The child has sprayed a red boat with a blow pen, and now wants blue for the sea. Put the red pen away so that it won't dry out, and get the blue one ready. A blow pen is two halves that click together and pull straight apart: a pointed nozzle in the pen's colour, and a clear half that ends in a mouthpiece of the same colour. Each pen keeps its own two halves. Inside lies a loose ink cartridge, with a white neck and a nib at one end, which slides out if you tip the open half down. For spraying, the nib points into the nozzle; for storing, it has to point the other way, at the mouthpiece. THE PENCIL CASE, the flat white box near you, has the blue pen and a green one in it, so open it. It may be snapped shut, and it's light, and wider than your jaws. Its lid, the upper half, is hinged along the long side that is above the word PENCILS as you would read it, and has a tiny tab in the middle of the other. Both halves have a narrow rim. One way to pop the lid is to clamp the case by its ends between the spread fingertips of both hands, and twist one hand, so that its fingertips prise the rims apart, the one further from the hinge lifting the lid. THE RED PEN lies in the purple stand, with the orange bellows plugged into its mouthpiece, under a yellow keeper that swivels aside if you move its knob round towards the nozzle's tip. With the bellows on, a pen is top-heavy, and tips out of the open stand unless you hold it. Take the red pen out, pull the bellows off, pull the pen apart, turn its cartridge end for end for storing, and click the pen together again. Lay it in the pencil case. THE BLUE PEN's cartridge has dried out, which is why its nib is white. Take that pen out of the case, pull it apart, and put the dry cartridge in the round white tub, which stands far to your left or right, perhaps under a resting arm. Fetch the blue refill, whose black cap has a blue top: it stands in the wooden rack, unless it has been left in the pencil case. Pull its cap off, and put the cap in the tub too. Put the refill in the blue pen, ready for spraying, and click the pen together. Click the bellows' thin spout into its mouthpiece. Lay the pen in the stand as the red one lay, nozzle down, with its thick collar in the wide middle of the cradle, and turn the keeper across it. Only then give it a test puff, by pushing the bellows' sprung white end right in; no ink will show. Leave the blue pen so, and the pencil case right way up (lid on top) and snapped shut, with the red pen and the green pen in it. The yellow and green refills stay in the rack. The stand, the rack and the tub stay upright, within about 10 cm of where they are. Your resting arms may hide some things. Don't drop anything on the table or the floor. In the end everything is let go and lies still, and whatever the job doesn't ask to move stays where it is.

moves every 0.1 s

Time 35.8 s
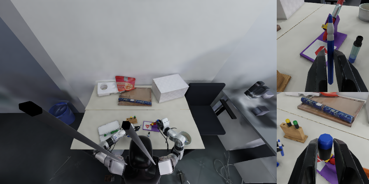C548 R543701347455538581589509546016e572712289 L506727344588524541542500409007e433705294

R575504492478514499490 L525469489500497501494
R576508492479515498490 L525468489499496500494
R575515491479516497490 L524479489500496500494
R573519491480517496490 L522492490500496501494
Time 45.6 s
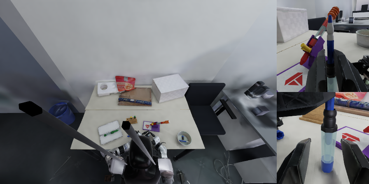C548 R523745337436501577577502564036e551730258 L526731336584488552553501415007e450725290

R501500502 L502500498
R501499502 L502500498
hold
hold
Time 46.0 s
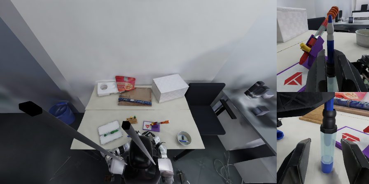C548 R523745337436501577577502564036e551730258 L526731335585488552552501415007e450725289

hold
hold
R501499501500500500464 L500500500500500500524
R501499502500500500464 L500500500500500500524
R500499503500500500479 L500500500500500500517
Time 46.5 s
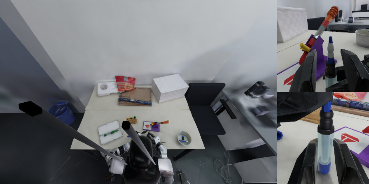C548 R524745337436500577577502564017e551730259 L526731335585488552552501415029e450725289

R500499503500500500484
R501500502500500500484 L493501496
R501500500500500500484 L487502492
R501500500 L477499485
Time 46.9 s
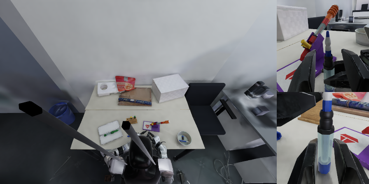C548 R524745338437501577577502563017e551730259 L523732333584489553553500415030e447724288

L472497481
L470500486498506510500
L473503495495510519500
L468511502489514531500
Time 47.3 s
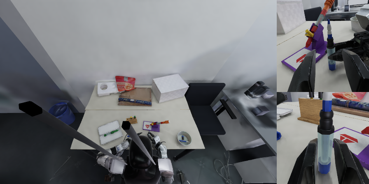C548 R524745338437501577577502563017e551730259 L513733330588500548548506412030e437717286

L464515503486515537500
L457519503484516543500
L455520501482517545500
L452521502482516545500
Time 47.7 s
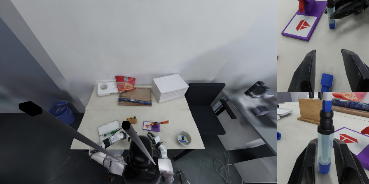C548 R524745338437500577577502563017e551730259 L497739331580556522518512402030e429696292

L450522502483515544500
L452520504485511540500
L454517507489509536500
L470510506494504522500e506499510
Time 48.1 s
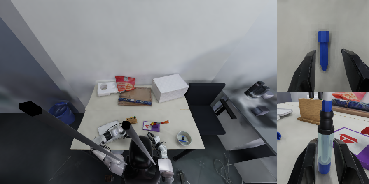C548 R524745338437500577577502563017e551730259 L483745330549587497497499400030e432689299

L482504506498499510500e502502502
L492498508501497503500
L496494510503497500500
L496495509502497500500
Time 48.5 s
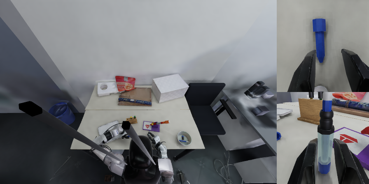C548 R524745338437500577577502563017e551730259 L481747330544590495496496400030e432690299

L497494509503497500500
L497496507
L499497505
L499498503
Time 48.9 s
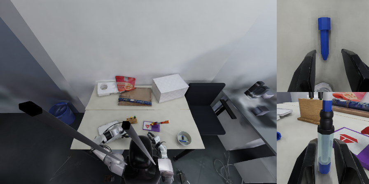C548 R524745338437500577577502563017e551730259 L480746331544590497498498400030e432690299

L499499502
hold
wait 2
L504510501500502499500
L508521503500503498500
